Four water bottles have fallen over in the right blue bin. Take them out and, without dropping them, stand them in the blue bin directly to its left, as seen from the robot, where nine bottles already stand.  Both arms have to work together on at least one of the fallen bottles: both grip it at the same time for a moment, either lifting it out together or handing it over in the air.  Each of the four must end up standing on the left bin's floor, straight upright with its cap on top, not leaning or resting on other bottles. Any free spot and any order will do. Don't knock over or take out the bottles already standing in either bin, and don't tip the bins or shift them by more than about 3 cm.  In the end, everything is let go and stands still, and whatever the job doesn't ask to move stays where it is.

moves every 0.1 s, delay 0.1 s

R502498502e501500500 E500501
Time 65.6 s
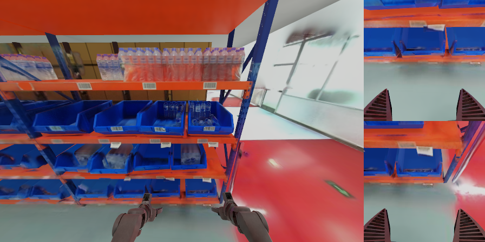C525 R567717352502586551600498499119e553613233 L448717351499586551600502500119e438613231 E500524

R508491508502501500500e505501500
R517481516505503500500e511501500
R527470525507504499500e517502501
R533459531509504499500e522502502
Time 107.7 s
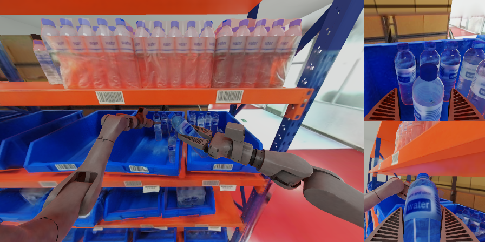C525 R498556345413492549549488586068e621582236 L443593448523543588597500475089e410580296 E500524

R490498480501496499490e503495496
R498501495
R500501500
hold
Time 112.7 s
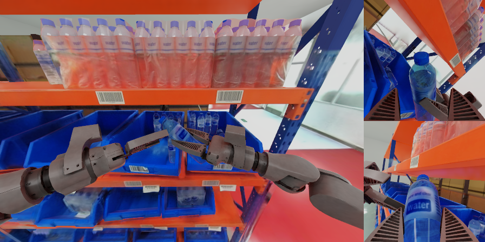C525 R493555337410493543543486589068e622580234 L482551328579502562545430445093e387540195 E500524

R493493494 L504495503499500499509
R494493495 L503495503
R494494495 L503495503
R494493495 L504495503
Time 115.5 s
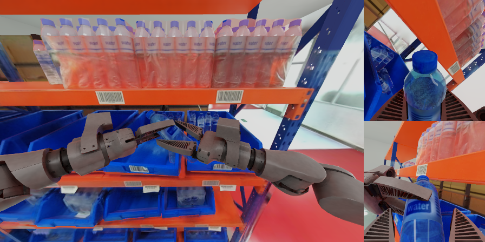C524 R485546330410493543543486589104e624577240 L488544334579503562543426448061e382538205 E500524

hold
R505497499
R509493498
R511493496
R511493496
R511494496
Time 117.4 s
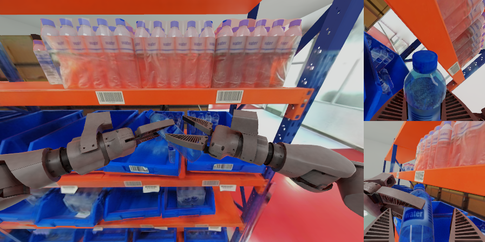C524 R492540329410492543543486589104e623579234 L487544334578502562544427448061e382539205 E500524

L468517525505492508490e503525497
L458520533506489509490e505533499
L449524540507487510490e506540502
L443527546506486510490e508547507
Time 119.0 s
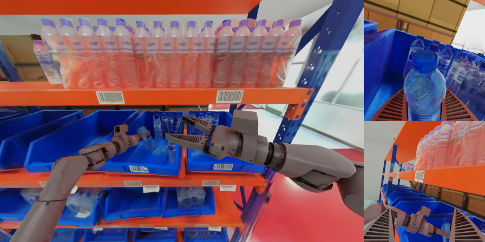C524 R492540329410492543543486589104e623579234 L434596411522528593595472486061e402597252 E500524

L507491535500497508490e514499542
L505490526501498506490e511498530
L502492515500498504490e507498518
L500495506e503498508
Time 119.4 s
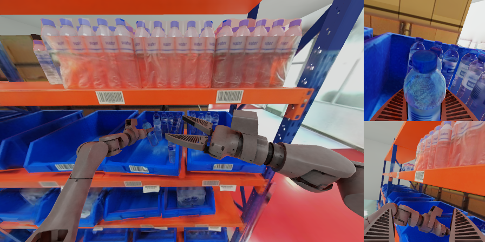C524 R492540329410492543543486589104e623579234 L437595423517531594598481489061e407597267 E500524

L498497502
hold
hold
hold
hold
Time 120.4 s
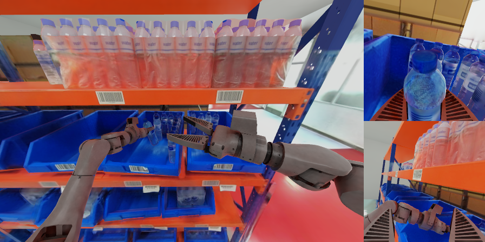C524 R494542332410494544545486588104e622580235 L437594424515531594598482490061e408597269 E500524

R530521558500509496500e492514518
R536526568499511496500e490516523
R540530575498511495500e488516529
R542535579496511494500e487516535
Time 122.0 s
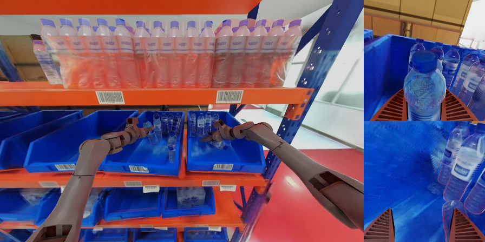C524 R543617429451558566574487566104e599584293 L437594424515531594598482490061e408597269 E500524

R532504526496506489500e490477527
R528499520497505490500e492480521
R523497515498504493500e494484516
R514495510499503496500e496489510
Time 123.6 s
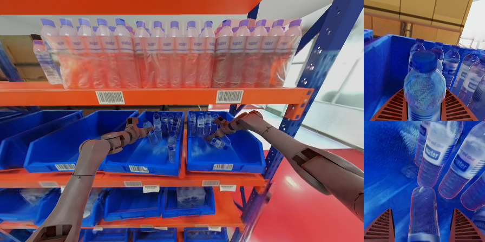C524 R557621439468570564577479561104e594574304 L437594424515531594598482490061e407596269 E500524

R500507503499500500490 L498505510498501505490
R499509504499499501495 L495505513497501506490
R497508505 L495503514497501506490
R498506504 L495501512498501505490
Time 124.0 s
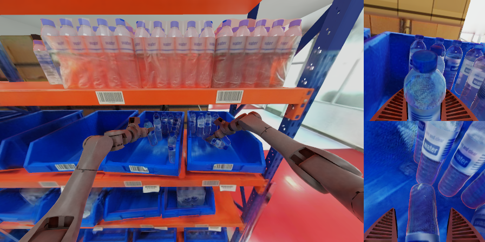C524 R558624440468571563577480561093e593574305 L437597428514536592599488489061e406593273 E500524

R497507503 L495501512498501505490
R497508503499499502500 L495504513497501506490
R497509504 L494504514497500506490
R497508505 L493502514497500506490
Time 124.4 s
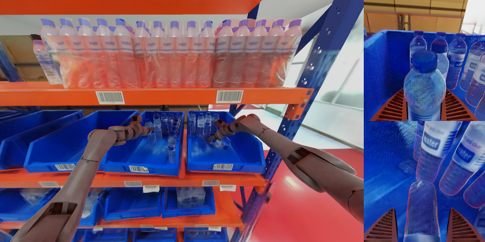C524 R558628441467571563577481561093e592574306 L436599433513541590599495488061e404588279 E500524

R496506503 L495501511498501505490e492482513
R496508503500500501500 L496501506e492488505
R497511505499500502500 L496502503
R497513506 L498504502
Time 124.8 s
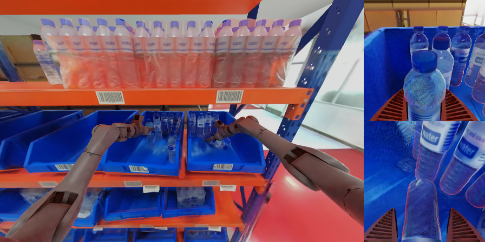C524 R558631443467571562577482561093e589574307 L434601436512544589599500487061e402583283 E500524

R497508505 L500504501
R496502502500499501460 L499501500500499499530
R497499500500499501460 L499499500501499500530
R498498500500499501460 L499499500501500500526
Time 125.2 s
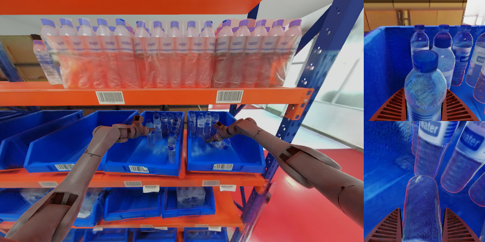C524 R557635444466571562577484562072e587574308 L434602436511544589599500487074e402584283 E500524

R498498500500499501460 L499502500500500500505
R498498500500499500460 L499503499
R497498500501500500460 L499502499
R498498500
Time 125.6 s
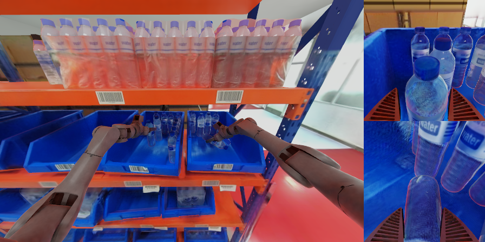C524 R557635445465571561577484562068e587574308 L434602437511543590599500487089e402584283 E500524

R497495497502502502490 L500499498
R497490494503503503490 L500497496
R494490492503503503490 L500497495
R495493491503504504490 L501499494
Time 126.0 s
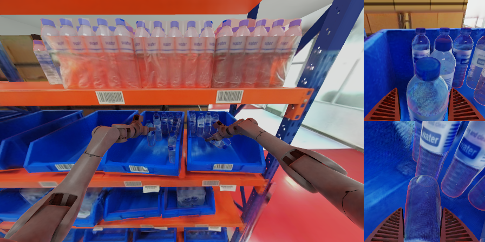C524 R555631444465568565579484560068e589577306 L434601436511543590599500488089e402584282 E500524

R495492491503504504490 L502499494e495496497
R495494490503504503490 L502498494e494495497
R497497493 L500498496
R497498493501502502490 L501497497
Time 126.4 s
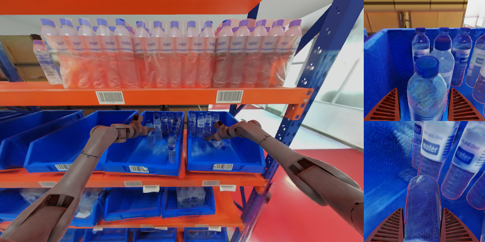C524 R553627441465563569582485555068e591581301 L434600434511543590599500488089e400583281 E500524

R497494494502502502490 L501498496
R496493494502502502490 L501497496
R496495494502502502490 L501499496
R498495496502502502490 L501500496
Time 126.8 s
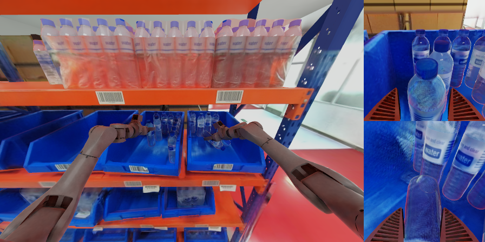C524 R552625440465561572584486552068e592584298 L434599433511543590599500488089e400583281 E500524

R496494494502503503490 L501497492
R495491492503504503490 L501494488e493496494
R493490491504504504490 L502493486e492495493
R491491490503503504490 L499492487
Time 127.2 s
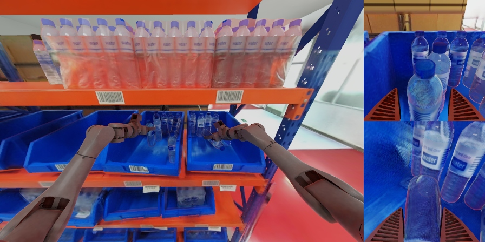C524 R551621438467556576587488548067e592587294 L434597431511543590599500488089e399583279 E500524

R493494491502503503490 L500494489
R495497494 L502498493
R498500497 L502501496
L502501498
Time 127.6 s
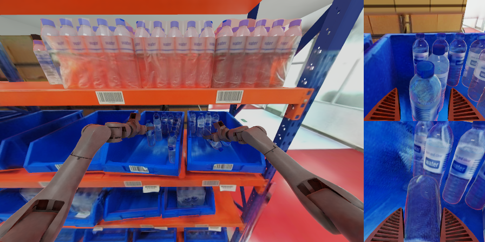C524 R549619436467553578589490545067e592591291 L433595428511543590599500488089e398583278 E500524

R500498499 L502501498
R500498499 L502501498
R500498500 L502501498
hold
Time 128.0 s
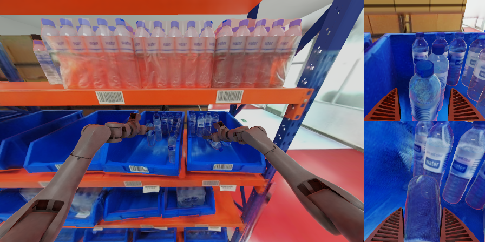C524 R549619436467553578589490545067e592591291 L434595428511543590599500488089e398583278 E500524

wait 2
R499498499e501501498
R494495498501500503490e501502496
R489491495502499506490e502504493
R484487493503499508490e503505490
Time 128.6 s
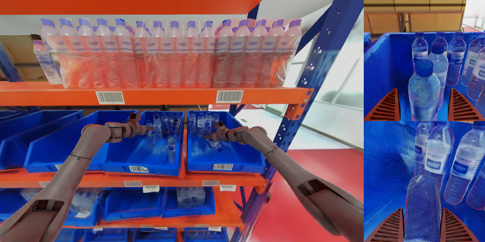C524 R547618435466552578589492544067e592591290 L434595427511543590599500488089e398583278 E500524

R480483491503499510490e503506488
R478478488503499513490e504507486
R478473485504500515490e505508483
R477469482503500516490e505509481
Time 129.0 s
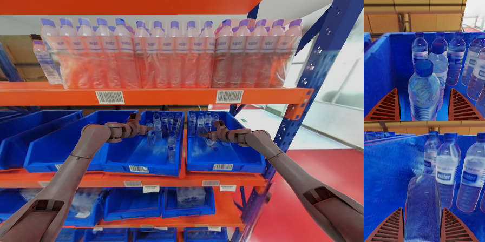C524 R539610431457542580589505545067e593594285 L434595427511543590599500488089e398583278 E500524

R478466479503500518490e505509479
R482462478503501520490e506509477
R486462475501502522490e507509475
R490461473500503522490e507508474
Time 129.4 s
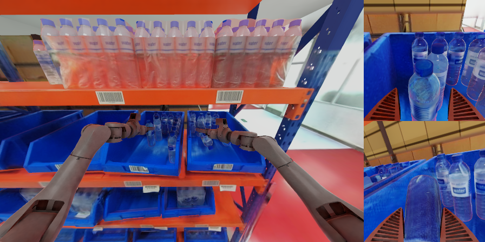C524 R531595423449527581585528545067e595597277 L434595427511543590599500488089e398583278 E500524

R494461471499503522490e508507472
R498463469497503523490e508506471
R502466469495503523490e508505471
R503471468493503523490e508504471
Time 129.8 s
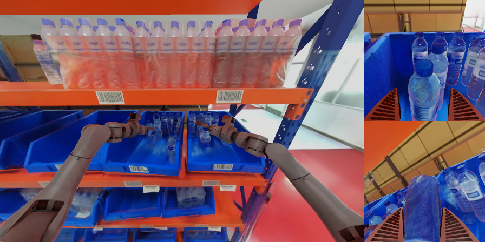C524 R530578412446512583573555540067e598600267 L434595427511543590599500488089e398583278 E500524

R504476467492502522490e508503470
R504481467490502521490e508502470
R503488467488502520490e508500470
R500493466487501519490e508499471
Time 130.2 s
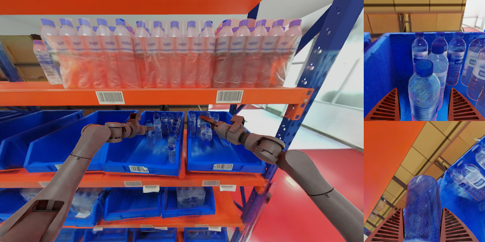C524 R532567399446506584553580528067e601601256 L434595427511543590599500488089e398583278 E500524

R498498465486500518490e507498472
R496503465485499516490e507497474
R493507466484498514490e507496476
R490509466484498512490e507495478
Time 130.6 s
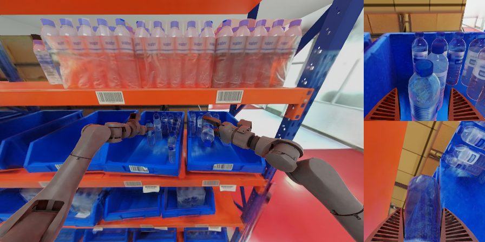C524 R531566386444509583531594510067e604600246 L434595427511543590599500488089e398583278 E500524

R488510467485497511490e506495479
R487511468487497509490e505495480
R488511471488497507490e505495483
R488510473489497506490e504495486
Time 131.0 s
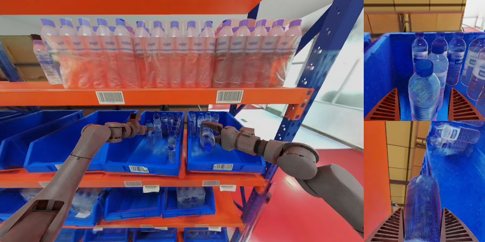C524 R527570373439518578517598491067e606598238 L434595427511543590599500488089e398583278 E500524

R490508478491498505490e503496489
R492506483493498504490e502497491
R495504490496499502490e502498495
R498501496e501499498
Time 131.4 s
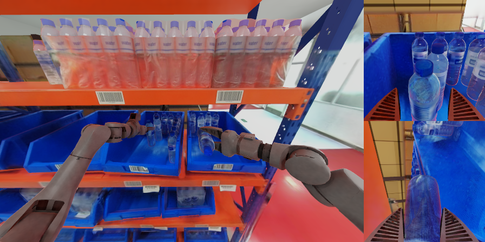C524 R523573365436523573512597480067e608597235 L434595427511543590599500488089e398583278 E500524

hold
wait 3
L500498500e500500499
L499495502502500500500e500502497
L499490505506500499500e501504494
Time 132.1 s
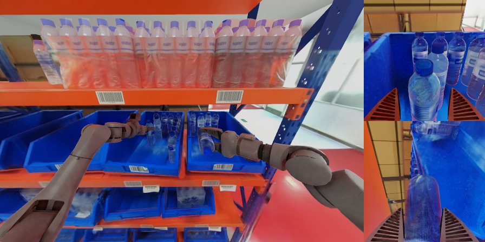C524 R523573364436523573512597479067e608597234 L434595427511543590599500488089e398583277 E500524

L498483507509499499500e501507490
L499478506512499499500e501509488
L500471505514500500500e502511485
L502467502516501501500e502512482
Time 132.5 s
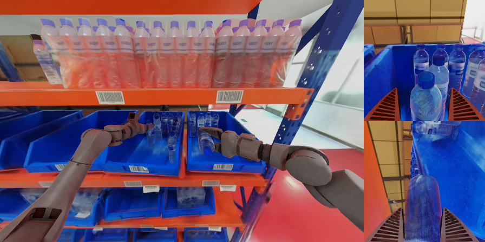C524 R523573364436523573512597479067e608597234 L433588430511531594599501488089e398586274 E500524

L505461498518502502500e503513480
L510457491520504504500e503513477
L516454483522505506500e503513474
L523453475522507508500e503512472
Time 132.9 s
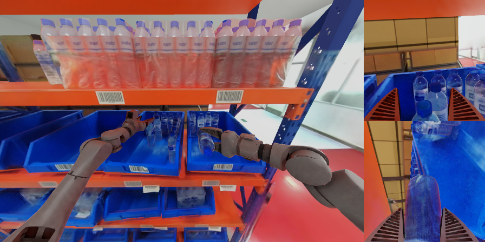C524 R523573364436523573512597480067e608597234 L436572428513507599599509486089e399591266 E500524

L530453465522509510500e503512471
L539456456523510513500e503511469
L549462446522511515500e503509468
L557470438521513517500e503508467
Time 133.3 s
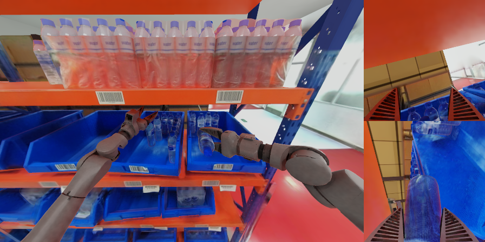C524 R523573364436523573512597480067e608597234 L449554414527480594593530480089e400595254 E500524

L562479432520514518500e504506467
L566490427519515520500e504505467
L568501423517515521500e503503467
L568512422515515522500e503501468
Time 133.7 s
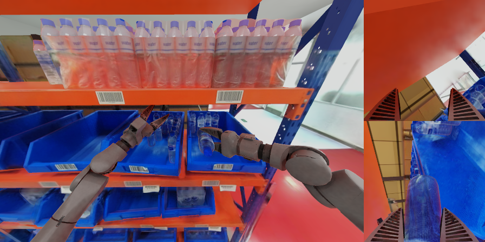C524 R523573364436523573512597480067e608597234 L473546388551467579576560476089e402597242 E500524

L565521423513515522500e503500470
L559528426512515521500e503499472
L551533431510513519500e503498475
L543535437509512518500e502497477
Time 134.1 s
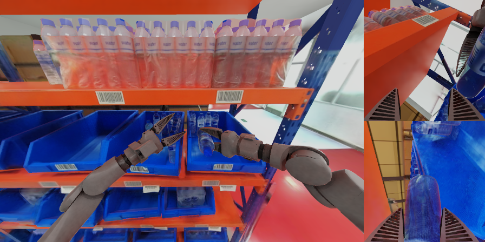C524 R523573364436523573512597480067e608597234 L498555359575473561550583476089e403597231 E500524

L536533445507511516500e502497481
L527529456506509513500e502497485
L519522467504506509500e501498488
L511514479502504506500e501498492
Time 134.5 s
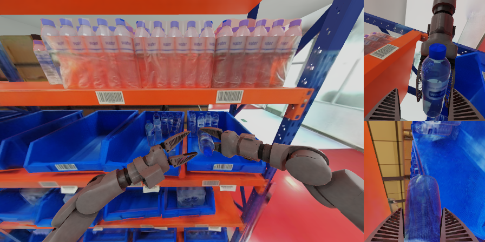C524 R523573364436523573512597480067e608597234 L511567340586484549529593478089e404596225 E500524

L505507490501502503500e500499496
L502502496
L502502497
L502501497
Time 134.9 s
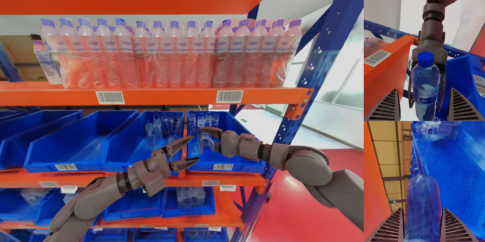C524 R523573364436523573512597480067e608597234 L513569336587487547526594479089e404596223 E500524

L502501497
L502501498
L501500498
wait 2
R496497499 L503496502500500500516
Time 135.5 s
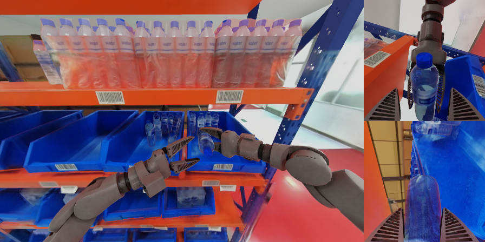C524 R523573364436523573512597480067e608597234 L513570336588487546525594479089e404596223 E500524

R491493499 L505492504500501500516
R489490499 L505489507500501500510
R491489499 L505487508
R490489499 L505487509
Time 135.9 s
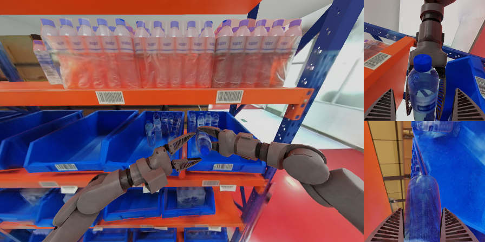C524 R519571364435523573511597479067e608597237 L515567337588487545524595479104e403597227 E500524

R489489499 L505486509
R490488500e509493513 L505486508500501499500
R490488500e511491513 L506486508
R492490500 L504489508
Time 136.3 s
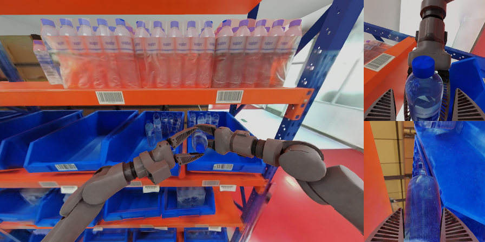C524 R515568363436523573511597479067e610596241 L517562340589487544525595479104e403598232 E500524

R496493500 L501494505499500499460
R500496501 L500497502499500499460
L500499501499500500460
L499499501499500500460
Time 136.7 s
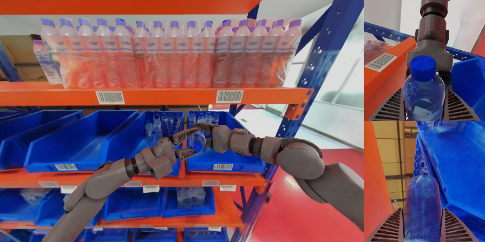C524 R513566363436523573511597479067e611594243 L518560341589486544525595479070e403598235 E500524

L499500501499500500460
L499500501499500500460
hold
hold
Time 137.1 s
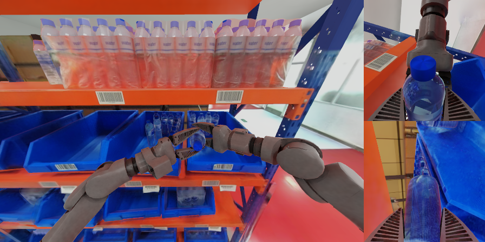C524 R513566363436523573511597479067e611594243 L518560341589486544525594479070e403598235 E500524

hold
hold
R500500500500500500539
R500500500500500500539
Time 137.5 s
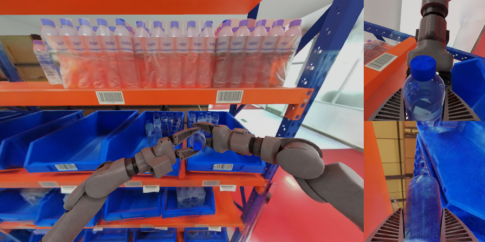C524 R513566363436523573511597479069e611594244 L518560341589487544525594478070e403598235 E500524

R500499500501500500534
R500501499500500500508 L500496499
R500502499 L500496499
R500502499 L500497499
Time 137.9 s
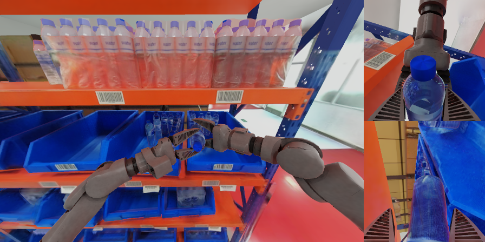C524 R513565363436522573511597480104e611594244 L518561342589488544524594477070e403598235 E500524

R500502499 L500498499
R504498498 L501498499
R509494498
R511492499
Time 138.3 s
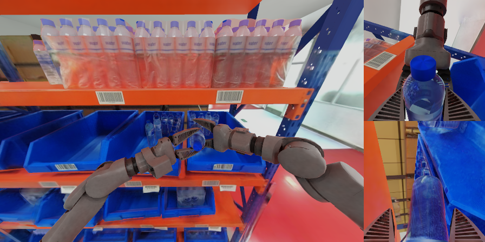C524 R514564363436523573511597480104e611594243 L518561342589487544525594478070e403598235 E500524

R507496499
R502499500
hold
hold
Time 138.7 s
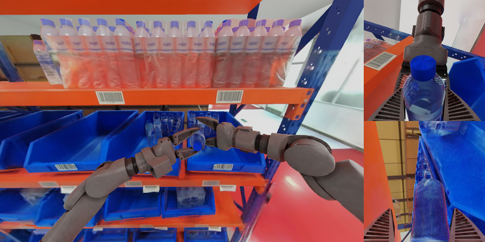C524 R517563363436523573511597480104e611594243 L518561342589487544525594478070e403598235 E500524

L497497502500499498490e500500499
L488490510497497495490e498498498
L476484522493494490490e495495496
L461478535489491486490e491492495
L448478544486488483490e489490493
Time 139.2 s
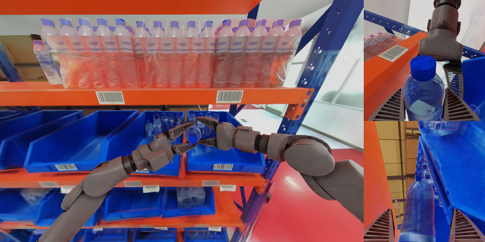C524 R517563363436523573511597480104e611594243 L512554347585481550535590475070e402597234 E500524

L436482553483485481490e488488492
L427491557480484479490e486486491
L419502558479483479490e485484491
L415517556477481481490e485482491
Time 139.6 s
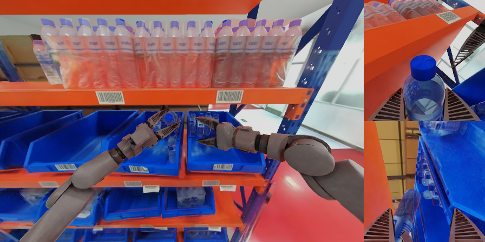C524 R517563363436523573511597480104e611594243 L485546368565472571565568467070e397592231 E500524

L414532552475480482490e485481491
L419544542474481484490e486481492
L426553532475483487490e486481493
L435559520475485490490e487481493
